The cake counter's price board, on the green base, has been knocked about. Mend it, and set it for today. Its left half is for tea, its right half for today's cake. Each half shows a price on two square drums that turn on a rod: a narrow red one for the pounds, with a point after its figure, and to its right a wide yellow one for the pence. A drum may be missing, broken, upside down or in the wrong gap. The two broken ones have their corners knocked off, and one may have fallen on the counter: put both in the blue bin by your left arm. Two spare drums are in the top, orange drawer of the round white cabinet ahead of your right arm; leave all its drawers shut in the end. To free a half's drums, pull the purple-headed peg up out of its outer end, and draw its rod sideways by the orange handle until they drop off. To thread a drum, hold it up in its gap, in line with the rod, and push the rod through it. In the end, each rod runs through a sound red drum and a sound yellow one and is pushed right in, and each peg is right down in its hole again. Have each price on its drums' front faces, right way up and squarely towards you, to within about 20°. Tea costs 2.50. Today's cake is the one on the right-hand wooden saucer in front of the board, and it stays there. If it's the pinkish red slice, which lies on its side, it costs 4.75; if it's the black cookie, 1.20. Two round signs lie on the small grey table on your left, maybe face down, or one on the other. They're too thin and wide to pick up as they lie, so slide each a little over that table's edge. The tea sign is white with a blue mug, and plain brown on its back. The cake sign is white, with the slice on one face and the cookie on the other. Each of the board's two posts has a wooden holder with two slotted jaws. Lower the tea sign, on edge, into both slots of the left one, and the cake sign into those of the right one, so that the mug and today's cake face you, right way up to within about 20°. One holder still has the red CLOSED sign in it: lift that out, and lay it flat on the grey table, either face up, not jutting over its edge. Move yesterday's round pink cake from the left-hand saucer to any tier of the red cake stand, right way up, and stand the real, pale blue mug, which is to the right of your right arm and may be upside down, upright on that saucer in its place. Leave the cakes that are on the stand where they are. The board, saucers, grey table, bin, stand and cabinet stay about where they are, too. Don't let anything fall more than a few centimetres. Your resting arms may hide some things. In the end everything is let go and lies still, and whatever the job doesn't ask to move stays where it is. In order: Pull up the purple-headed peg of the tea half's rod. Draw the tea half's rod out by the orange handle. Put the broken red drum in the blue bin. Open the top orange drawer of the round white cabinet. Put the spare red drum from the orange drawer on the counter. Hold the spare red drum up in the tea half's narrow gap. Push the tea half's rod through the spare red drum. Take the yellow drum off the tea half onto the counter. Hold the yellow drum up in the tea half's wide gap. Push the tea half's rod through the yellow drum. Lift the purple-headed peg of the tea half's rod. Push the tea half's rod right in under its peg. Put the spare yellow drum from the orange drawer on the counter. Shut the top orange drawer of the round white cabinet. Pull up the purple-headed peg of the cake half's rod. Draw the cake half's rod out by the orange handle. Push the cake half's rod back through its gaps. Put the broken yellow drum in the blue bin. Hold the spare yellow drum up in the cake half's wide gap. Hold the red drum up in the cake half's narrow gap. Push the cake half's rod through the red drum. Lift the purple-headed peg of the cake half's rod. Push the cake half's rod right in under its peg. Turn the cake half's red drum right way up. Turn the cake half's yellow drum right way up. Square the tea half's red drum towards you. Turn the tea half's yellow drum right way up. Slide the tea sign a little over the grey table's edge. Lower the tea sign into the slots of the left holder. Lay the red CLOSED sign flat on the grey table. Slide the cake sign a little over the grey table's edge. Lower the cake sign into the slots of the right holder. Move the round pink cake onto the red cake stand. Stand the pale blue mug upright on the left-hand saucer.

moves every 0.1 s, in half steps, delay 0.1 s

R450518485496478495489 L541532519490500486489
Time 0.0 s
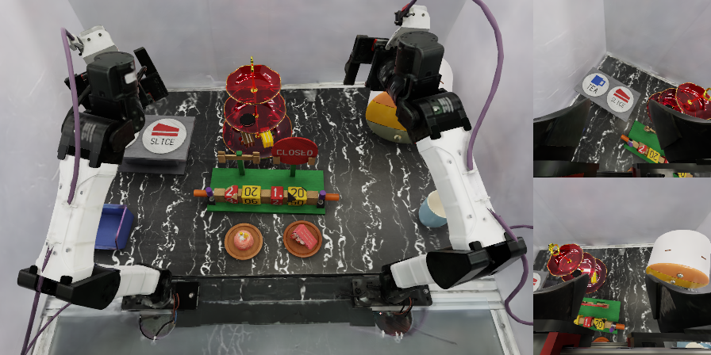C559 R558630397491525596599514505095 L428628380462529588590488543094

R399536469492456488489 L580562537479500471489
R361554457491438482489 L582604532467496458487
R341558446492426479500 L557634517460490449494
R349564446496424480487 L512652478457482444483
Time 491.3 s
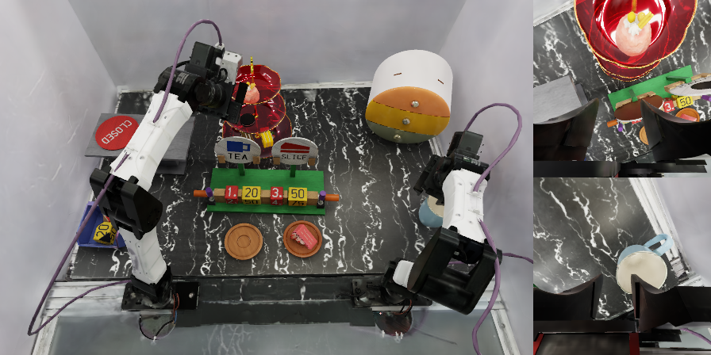C559 R612711355525589538583500444047 L469672395523577559594499465066

R502526508505496496500 L354510399494460500500
R502518506505496496500 L359526403488460501500
R501510504 L358534399486460502500
R500512500 L359532395486460502500
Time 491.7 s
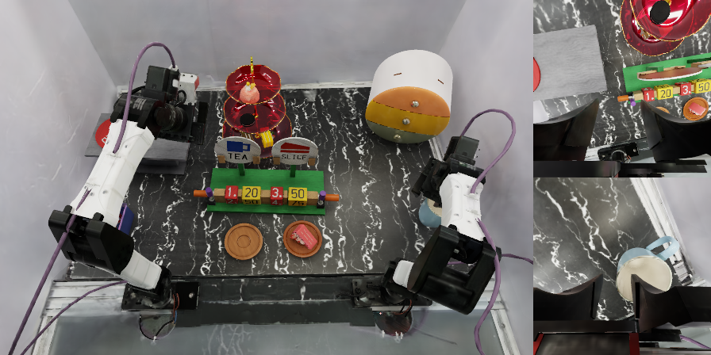C559 R612712356526588540583500444047 L446677380511581557599498484066

R497512497499496498460 L360534384484462503500
R497514497499496498460 L365536381482466503500
R497510497499498498468 L367540380480470504500
R499506496500498500495 L371544379478474504500
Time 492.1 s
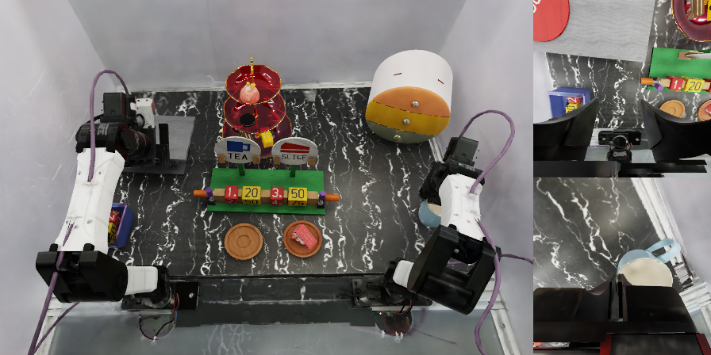C559 R612713356526588541584501445006 L423683364497585552600498508066

R499506496 L418530411482486503500
R499506498 L465514444488500501500
R499506498 L501500475494510502500
R499506498 L510498483498508499500
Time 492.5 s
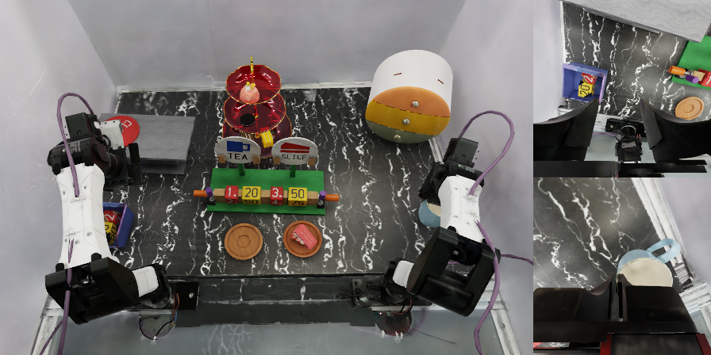C559 R612713356526587541584501446006 L411687355491589546598501518066

R499506498 L508498483
R499506498 L508498483
R499506498 L506498484
R499506498 L505498488
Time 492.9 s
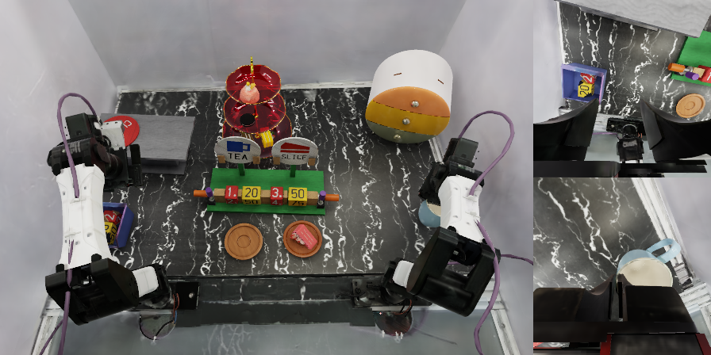C559 R612713356526587541584501446006 L412687355493589545599500515066

R499506498 L502498493
R499506498
R499506498
R499506498
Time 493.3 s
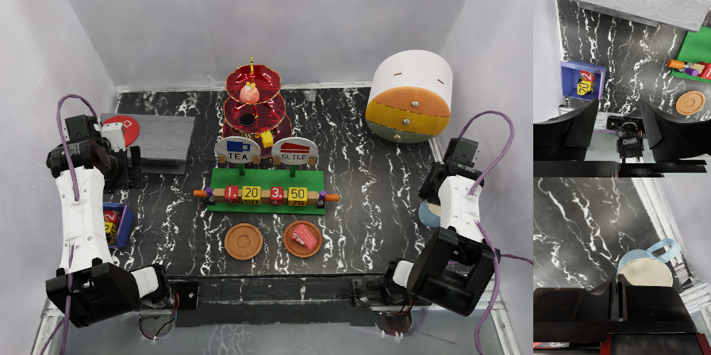C559 R612713356526587541584501446006 L412687353493589545599500515066

R499506498
R499484498
R499462498
R489434499
R482406501
R462388513503498497496
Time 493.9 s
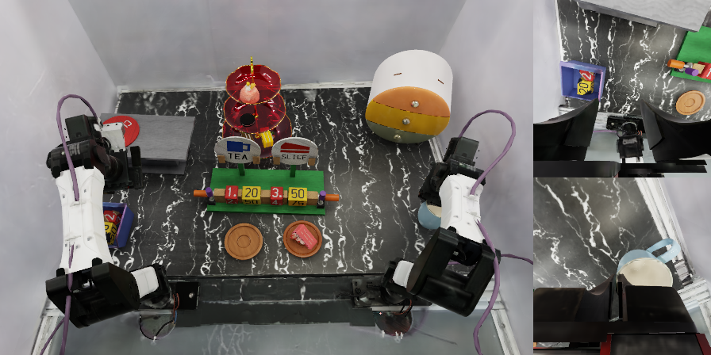C559 R610710354524589538584500446006 L412687353493589545599500515066

R443382521505496496496
R418394513505494496496
R406400505503494497496
R403408489503486497496
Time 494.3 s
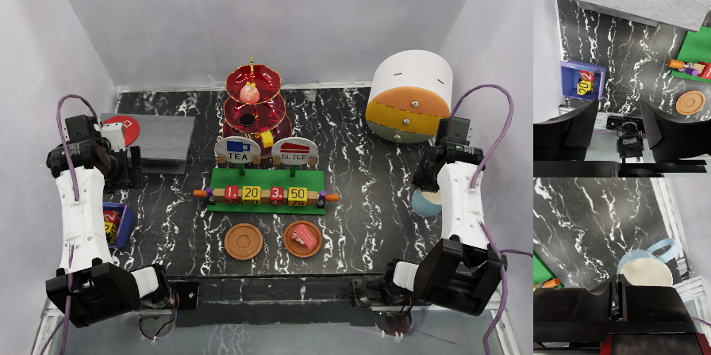C559 R598697359520589541590501456006 L412687353493589545599500515066

R404410478505478496496
R414414462507464496496
R418418453507454496496
R422420446507444496496
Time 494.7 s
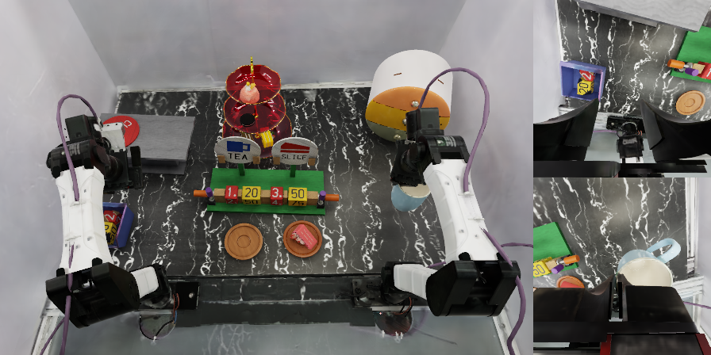C559 R581689355510589544597501475006 L412687353493589545599500515066

R419422442507434496496
R414424442506426498496
R414426440506422500496
R414428440506422500496
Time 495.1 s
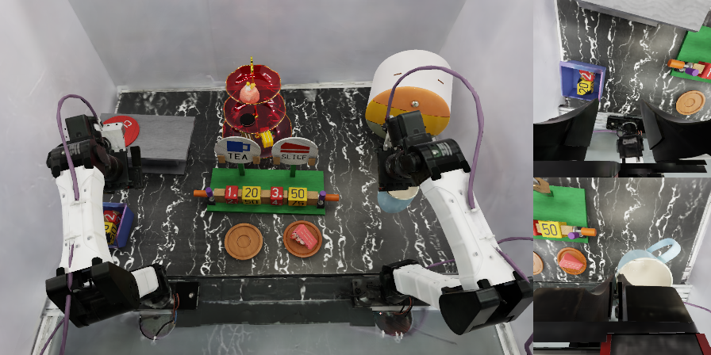C559 R567681347494589545599501512006 L412687353493589545599500515066

R414428440506422500496
R413428438507422502496
R416430439505422503496
R416434441504422501496
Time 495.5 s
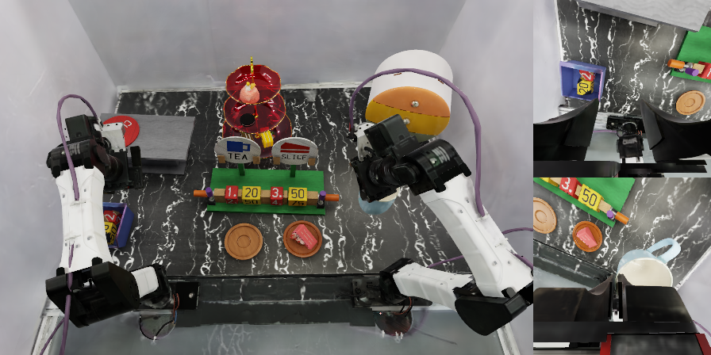C559 R552673338475588540586501552006 L412687353493589545599500515066

R415438443502422501496
R414444446502422501496
R414446448503424503496
R414464456503422503496
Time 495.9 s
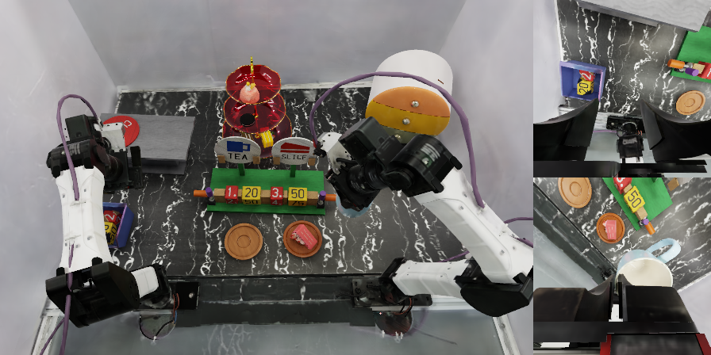C559 R538667330462589526558501582006 L412687353493589545599500515066

R413478465504422505496
R412502478504420505496
R407514487505418509496
R399526496506416513496
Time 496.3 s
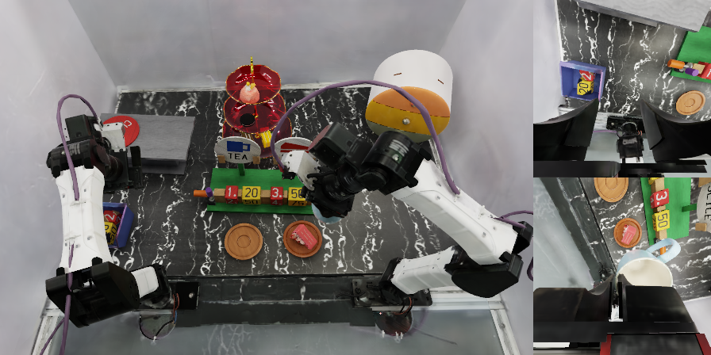C559 R527670325459591507523503597006 L412687353493589545599500515066

R394536500504412515496
R392548500504410515496
R391552498502410514496
R391550498503410516496
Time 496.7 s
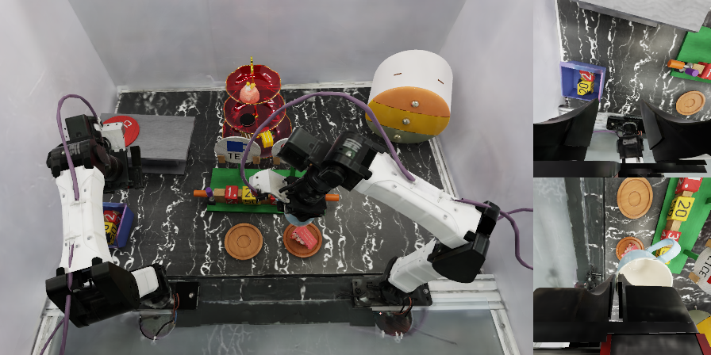C559 R513680326459591489483504598006 L412687353493589545599500515066

R391548496501408516496
R394544495501412518496
R394534495500414521496
R407528494500424523496
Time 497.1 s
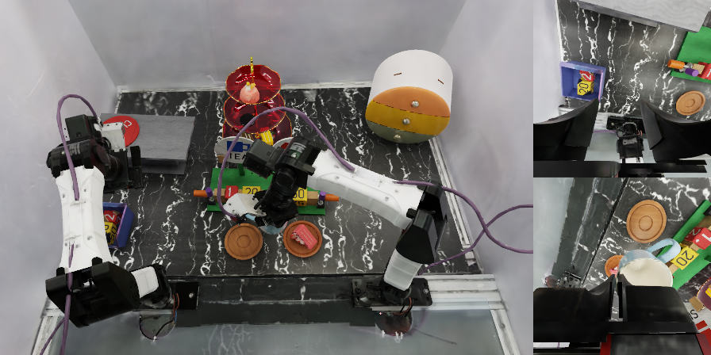C559 R500694327469591471445508583006 L412687353493589545599500515066

R418528490498432521496
R446532486497452518496
R463534486496470516496
R475512484496484516496
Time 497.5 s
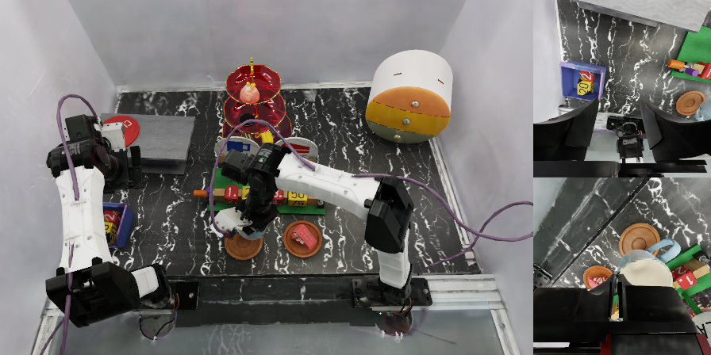C559 R492704327474590464425505566006 L412687353493589545599500515066

R482498482495490512496
R483482484495494510496
R483476484495496510496
R487476483492496509496
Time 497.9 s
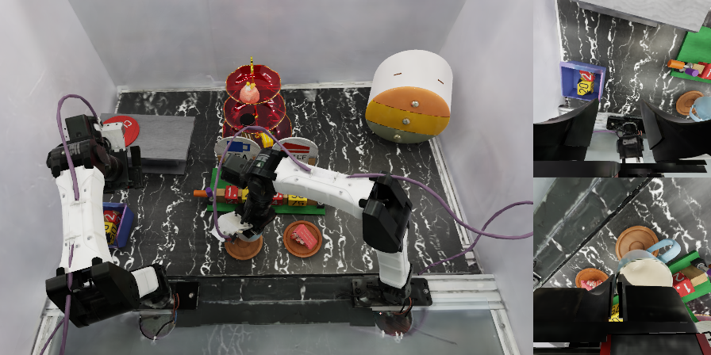C559 R492707328474589464424503564006 L412687353493589545599500515066

R488476481492496509496
R489476482494496508496
R490478488495498506496
R494480493
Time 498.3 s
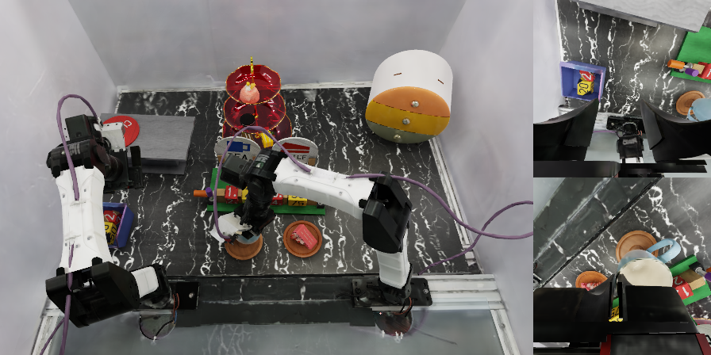C559 R490706325472588461422503563006 L412687353493589545599500515066

R498486499
R502494501
R506498500
R504500501
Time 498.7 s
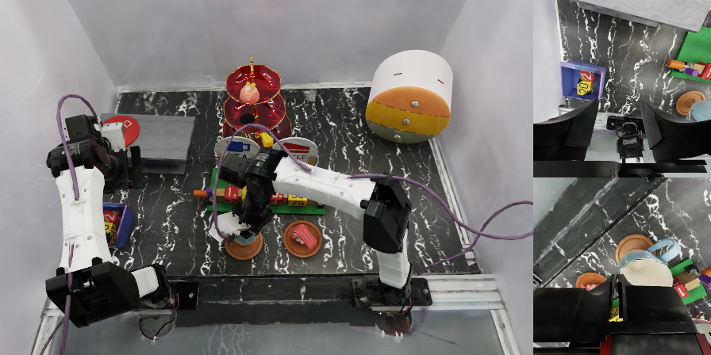C559 R490704325471587460422503563006 L412687353493589545599500515066

R503500503
R501498504
hold
R496504501
R491510498504500499496
R487514498
R482520497503500497496
R480526497505500494496
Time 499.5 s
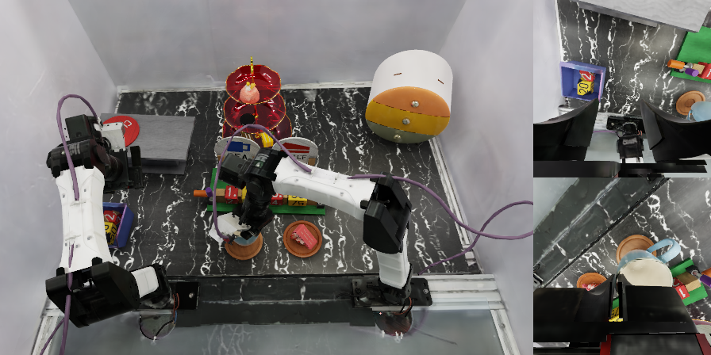C559 R489704324471587460422503562006 L412687353493589545599500515066

R479530500505500494496
R483534505505500494496
R486534510507502494496
R489534512507502494496
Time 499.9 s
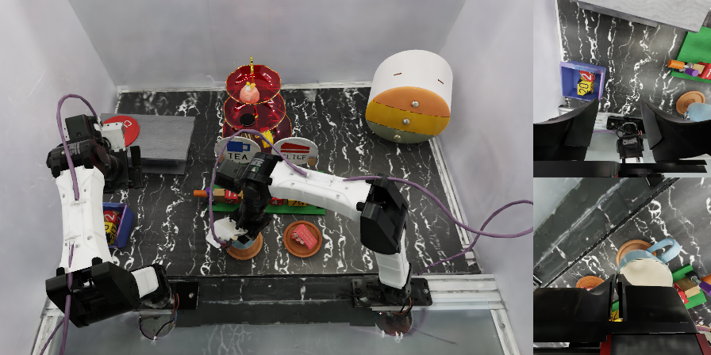C559 R488705323473587459421504561006 L412687353493589545599500515066

R491534511505504494496
R495540510505502494496
R496542509505502494496
R500546506504502493496
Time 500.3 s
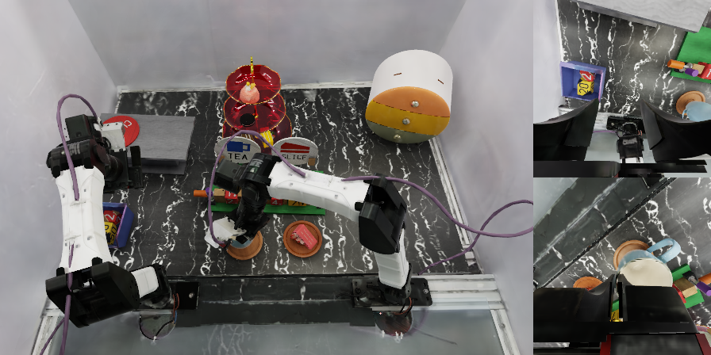C559 R486706323471587460421501561006 L412687353493589545599500515066

R504548505504504491496
R504544505502504491496
R504540505504502491496
R504536505502502491496
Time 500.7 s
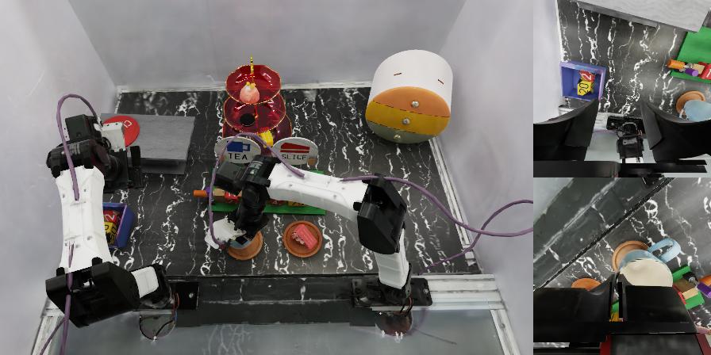C559 R486708324471587461421501561006 L412687353493589545599500515066

R504536505502502491496
R506536505502502491496
R506536505502502491496
R505532503502502491496
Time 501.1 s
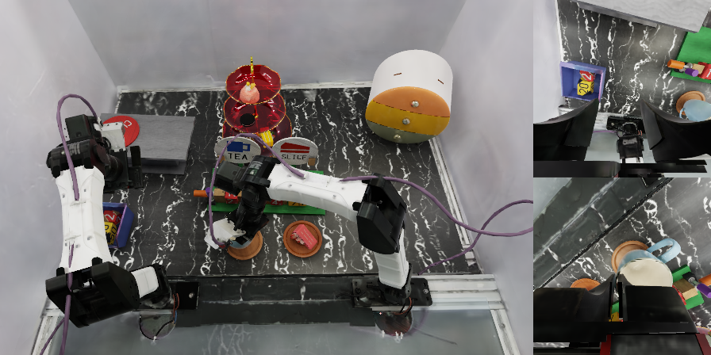C559 R486709324472587461421502561006 L412687353493589545599500515066

R503522503502502493496
R501510502
R501506502
R501506502
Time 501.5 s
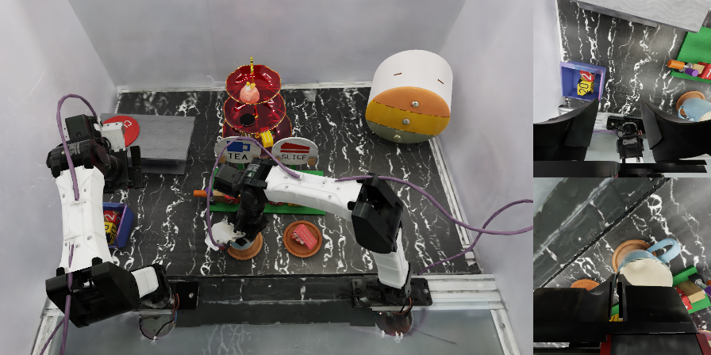C559 R487711324473588461421504562006 L412687353493589545599500515066

R501506502
R501506502501500498522
R501506502501500498522
R501504502502500499519
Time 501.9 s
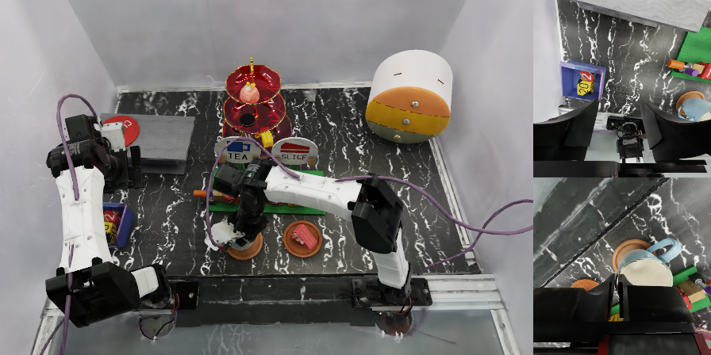C559 R486711324473588462422502562025 L412687353493589545599500515066

R506504498
R509504495
R509502495
R507500496
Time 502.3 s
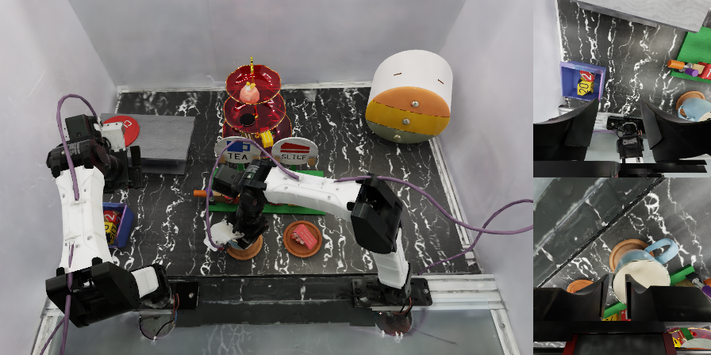C559 R486712324473589463421502562026 L412687353493589545599500515066

R507498496497500497506
R505498496497500497506
R505498496498500499505
hold
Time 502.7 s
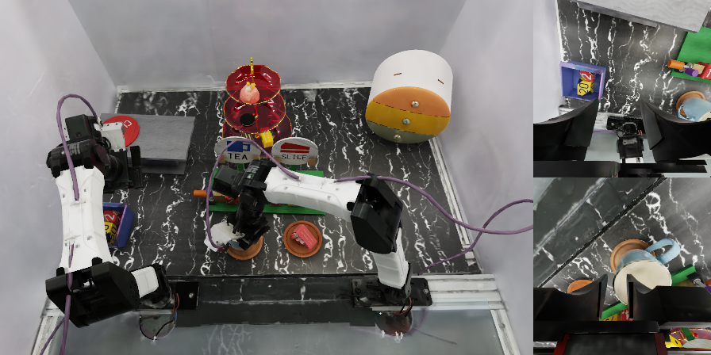C559 R486712324473589463421503562032 L412687353493589545599500515066

hold
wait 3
R498482501
R498468501
R498450501
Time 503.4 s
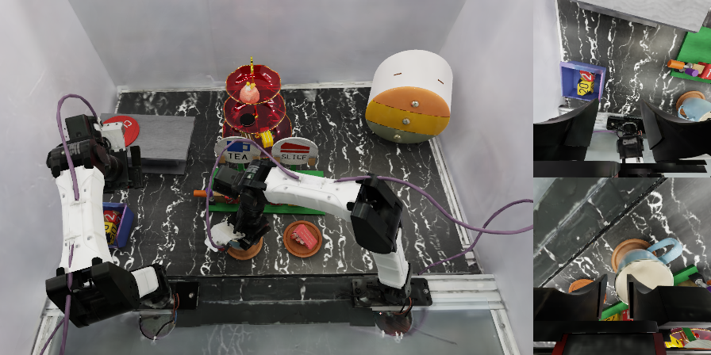C559 R487712324475589462422504562032 L412687353493589545599500515066

R494436502
R494422500
R498416499
R533434507499534498500
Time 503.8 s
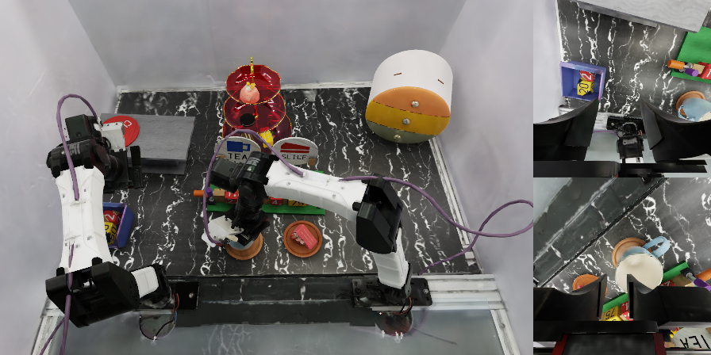C559 R486703324473589463421502562032 L412687353493589545599500515066

R570460517497568497500
R601478525497596497500
R602462543506612505500
R585450555514620511500
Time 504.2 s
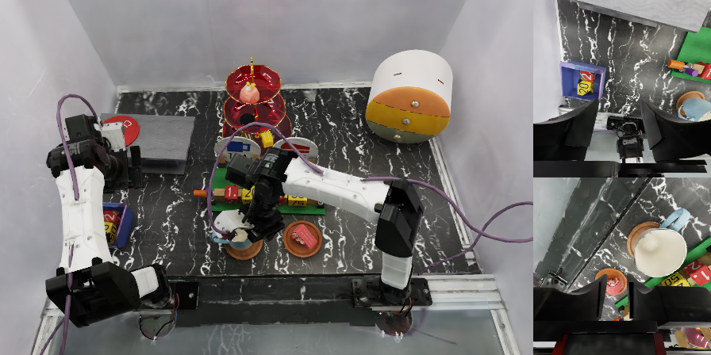C559 R501700324468590469447510584032 L412687353493589545599500515066

R577458557515622510500
R579472558512624507500
R584478561512626505500
R589478562512626505500
